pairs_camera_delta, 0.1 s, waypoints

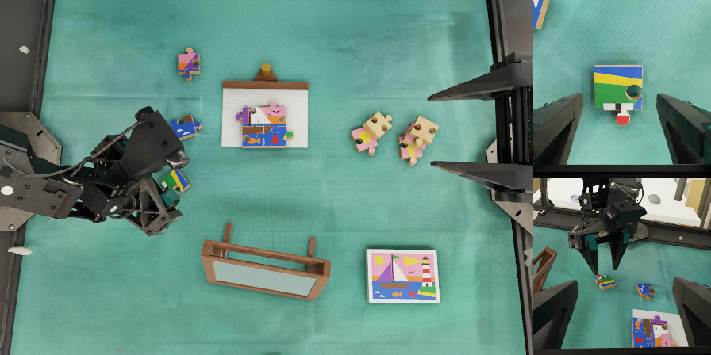R 188 -50 412, -100 2 5, -2 -100 3, 65. L -162 7 628, 32 -5 95, 61 78 -17, 50. Camera 664, 0 -19 -98

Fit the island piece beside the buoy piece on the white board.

R: position x=+0 y=+0 z=+0 | L: position x=-1 y=+0 z=+1 rotation rx=+0.1 ry=-0.1 rz=+0.8 grip=+1
